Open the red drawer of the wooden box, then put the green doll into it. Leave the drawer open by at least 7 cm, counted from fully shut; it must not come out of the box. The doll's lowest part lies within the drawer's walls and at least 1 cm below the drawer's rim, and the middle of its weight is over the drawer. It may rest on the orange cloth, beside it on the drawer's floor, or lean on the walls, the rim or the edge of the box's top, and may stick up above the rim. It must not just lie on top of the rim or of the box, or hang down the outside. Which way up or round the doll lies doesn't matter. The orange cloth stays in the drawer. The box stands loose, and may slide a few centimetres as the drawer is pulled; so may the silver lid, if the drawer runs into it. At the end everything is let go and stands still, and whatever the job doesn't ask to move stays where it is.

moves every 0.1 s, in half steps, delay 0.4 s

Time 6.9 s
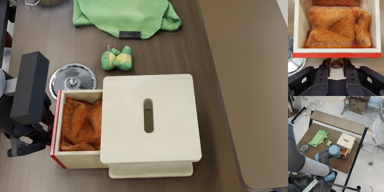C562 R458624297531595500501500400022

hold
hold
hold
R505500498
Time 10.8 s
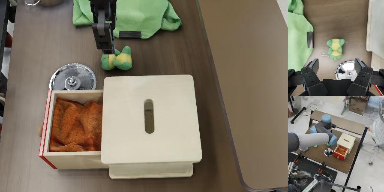C562 R483609339500600500499500400068

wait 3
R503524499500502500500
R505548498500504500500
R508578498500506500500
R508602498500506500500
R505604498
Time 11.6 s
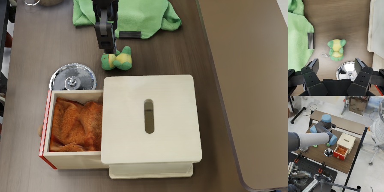C562 R484610340500600500499500400068

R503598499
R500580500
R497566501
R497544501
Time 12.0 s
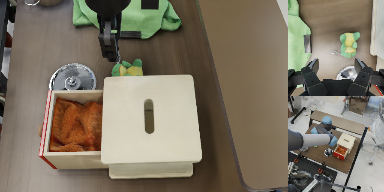C562 R485618339500600500497500400068

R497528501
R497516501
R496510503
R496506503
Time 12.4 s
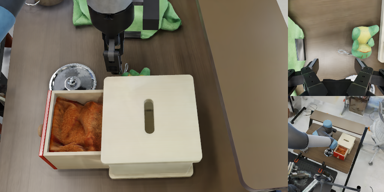C562 R485628339500600500496500400068

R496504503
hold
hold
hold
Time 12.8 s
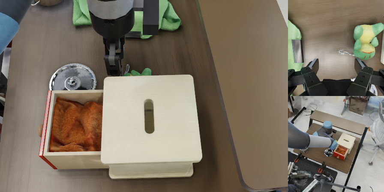C562 R485630339500600500496500400068

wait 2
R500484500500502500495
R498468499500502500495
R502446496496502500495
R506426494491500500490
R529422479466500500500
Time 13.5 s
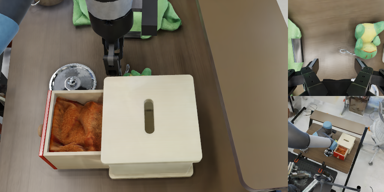C562 R485631340500600500496500400068

R551426464444500502500
R566456449431500502500
R575484436425500501504
R560516439441500500505
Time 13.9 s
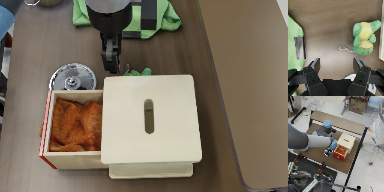C562 R485626339499600498496498400063

R543540446459500501505
R527546458475500500505
R515546467487500500500
R509540475494500499500
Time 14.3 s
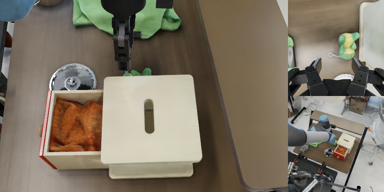C562 R492621333498595469496469405058

R506532480
R505522487
R504514488
R502508492
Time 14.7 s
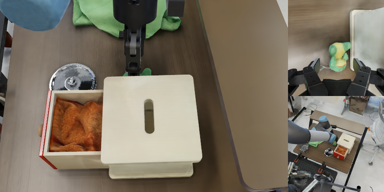C562 R494627328498592460496460409063

R501504494
R501502494
R501500494
R501500494
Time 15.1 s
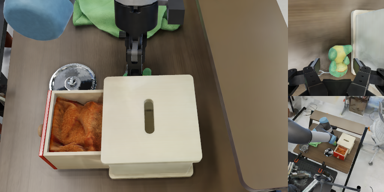C562 R495629327498591460496459409063

R500500496
hold
hold
hold
hold
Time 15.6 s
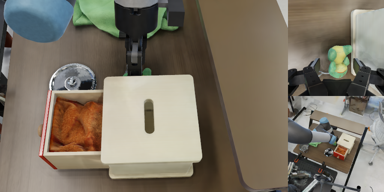C562 R495630327498591460496459409063

hold
R502498501500500500460
R501496503500500500460
R501496503500500500460
R501496503
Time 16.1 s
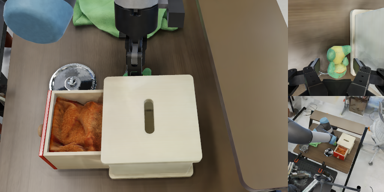C562 R495630327498591459496459409063

R501494503500500500460
R501492503500500500464
R502476513500500500467
R502460522501500498468
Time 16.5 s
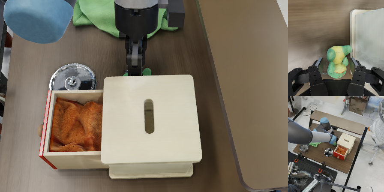C562 R495629327498591459496459409036

R503432536503500499469
R504410548
R500376559507498499490
R496348566510498498490
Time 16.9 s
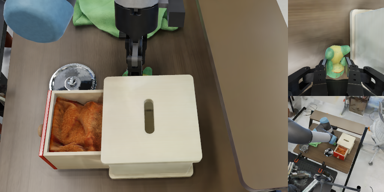C562 R495628327497591460496459409031

R474348523521496500490
R451354476530494498490
R431388418539494498490
R414422372544494499490
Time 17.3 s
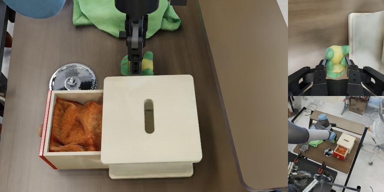C562 R495619332498592461496461408031

R406450345546494499490
R402468332546494499490
R409482343539494498490
R417490358535494498490
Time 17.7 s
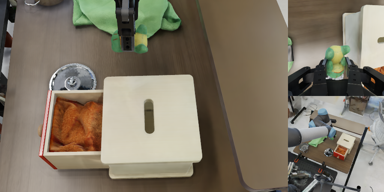C562 R491602330498596471498471404031

R432498385528496499490
R444502409522498498490
R462504439514498499490
R476502464510500498490
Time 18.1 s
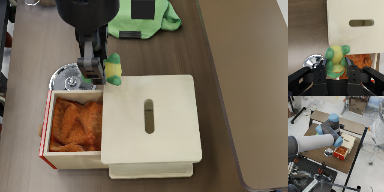C562 R479597309499600491501491400031

R485502481
R490500493
R495500497
R496500500
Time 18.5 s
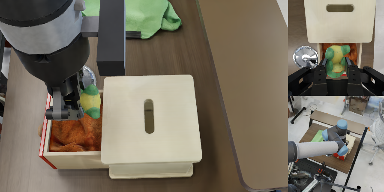C562 R473598298500600499502499400031

hold
hold
hold
hold
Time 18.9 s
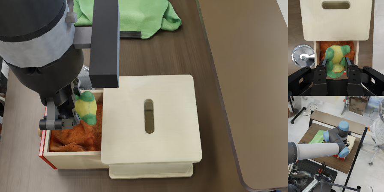C562 R472598297500600500501500400030

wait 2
R500514500
R499528502
R497542501
R497554501
R500554500
R500552500
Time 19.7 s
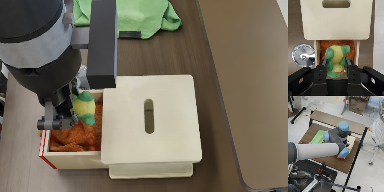C562 R472598297500600501501501400030

R500544500
R500538500
R500528500
R500520500
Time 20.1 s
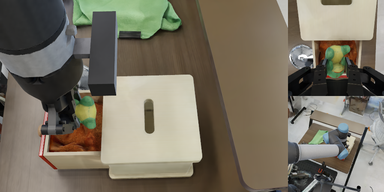C562 R472603297500600500501500400030

R500514500
R500510500
R500506500
hold
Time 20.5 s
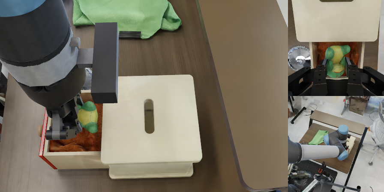C562 R472607297500600500501500400030

hold
hold
hold
hold
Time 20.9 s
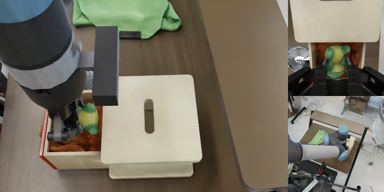C562 R472608297500600501501501400030

R500496500498500499527
R500496500498500499527
R500492500500500500527
R500490500500500500527
R502474501500498500523
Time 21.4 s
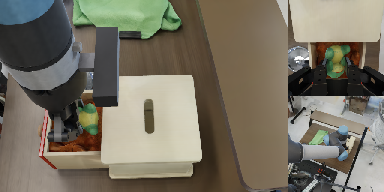C562 R472608297500600501501501400030

R502456501500498500508
R503430499
R503410499
R504398500
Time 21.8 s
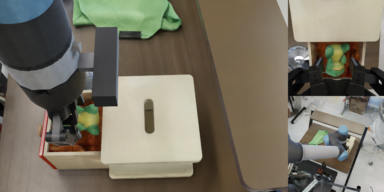C562 R471608297499600500501500400057

R504390500
R504398500
R503408499
R503432499
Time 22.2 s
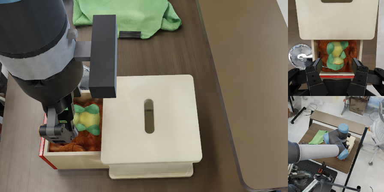C562 R471600297499600501502501400057

R503454499
R503472499
R503482499
R503490499
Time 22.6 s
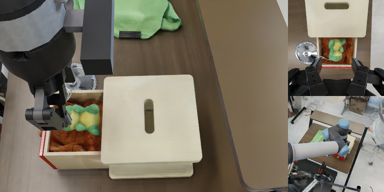C562 R471589297499600501502501400057

R503494499
hold
hold
R501504503
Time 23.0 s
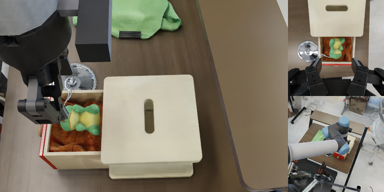C562 R471586297499600501502501400057

R499504502
R499504502
R499504502
R499504502
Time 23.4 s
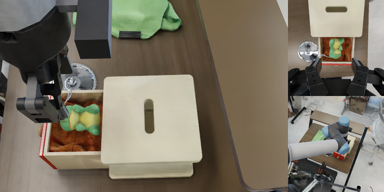C562 R472585297500600500502500400057

R499504502
R499504502
R499504502
hold
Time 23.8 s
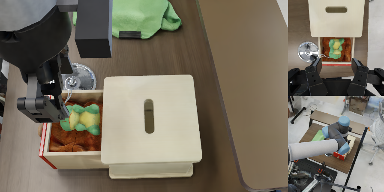C562 R472585297500600500502500400057

hold
hold
hold
hold
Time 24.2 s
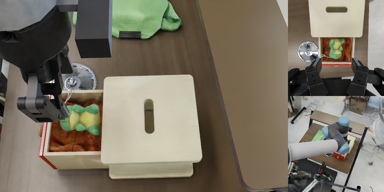C562 R472585297500600500502500400057

hold
hold
hold
hold
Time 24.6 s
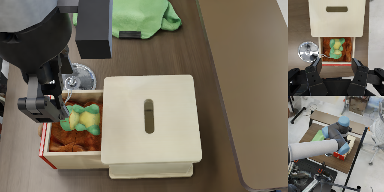C562 R472586297500600500502500400057

done
